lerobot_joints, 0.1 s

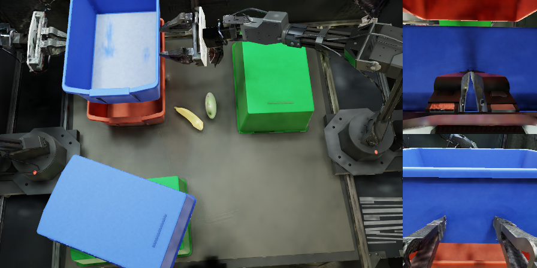R joints -32 14 10 100 30 68, 229 87 271, 2 97 -26, 100 -2 1, 64. L joints 102 -15 44 -71 95 -57, 239 309 273, 0 -97 -23, 100 0 -1, 0. Camera -285 9 1061, 31 -1 -95, -6 -100 -1
{"right_j1.pos": -32.2, "right_j2.pos": 14.0, "right_j3.pos": 9.5, "right_j4.pos": 100.1, "right_j5.pos": 29.6, "right_j6.pos": 68.3, "right_grip.pos": 98, "left_j1.pos": 102.2, "left_j2.pos": -15.3, "left_j3.pos": 43.9, "left_j4.pos": -71.3, "left_j5.pos": 95.5, "left_j6.pos": -56.5, "left_grip.pos": 0}

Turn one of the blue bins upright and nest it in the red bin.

{"right_j1.pos": -29.8, "right_j2.pos": 15.8, "right_j3.pos": 6.9, "right_j4.pos": 100.6, "right_j5.pos": 29.8, "right_j6.pos": 67.7, "right_grip.pos": 97, "left_j1.pos": 100.1, "left_j2.pos": -13.1, "left_j3.pos": 45.6, "left_j4.pos": -71.3, "left_j5.pos": 96.4, "left_j6.pos": -54.0, "left_grip.pos": 0}
